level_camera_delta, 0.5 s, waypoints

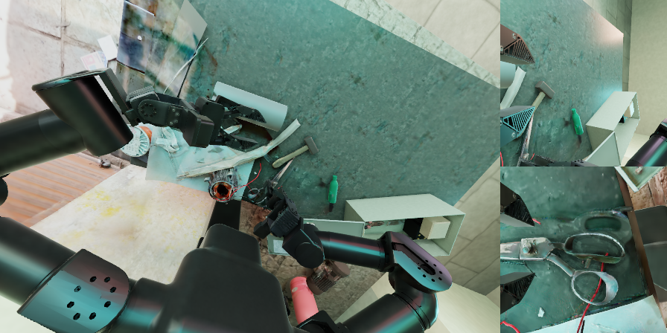R 102 715 -372, 0 100 0, -80 0 60, 57. L 18 478 -91, 82 50 -29, -33 0 -94, 52. Camera 750, 0 93 -37, 100 0 0

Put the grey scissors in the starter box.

R500523498500500500499 L500500500500500500499
